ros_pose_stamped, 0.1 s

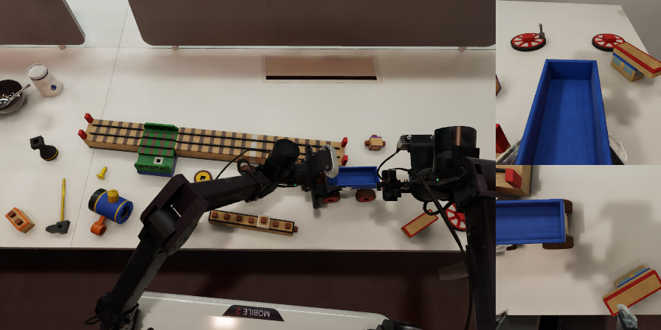R 315 -308 203, 34 3 -94, 8 -100 0, 66. L 378 -199 86, 11 -96 -26, -99 -12 1, 52. Camera 15 5 878, 43 4 -90, 8 -100 0
right_pose: {position: {x: 0.3149, y: -0.3084, z: 0.2028}, orientation: {x: -0.984, y: -0.041, z: -0.173, w: 0.007}}
right_gripper: {position: 0.0656}
left_pose: {position: {x: 0.3780, y: -0.1989, z: 0.0865}, orientation: {x: 0.595, y: -0.526, z: 0.452, w: 0.406}}
left_gripper: {position: 0.0517}

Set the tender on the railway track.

right_pose: {position: {x: 0.3148, y: -0.3084, z: 0.2029}, orientation: {x: -0.984, y: -0.041, z: -0.173, w: 0.006}}
right_gripper: {position: 0.0659}
left_pose: {position: {x: 0.3780, y: -0.1989, z: 0.0889}, orientation: {x: 0.594, y: -0.528, z: 0.454, w: 0.404}}
left_gripper: {position: 0.0110}
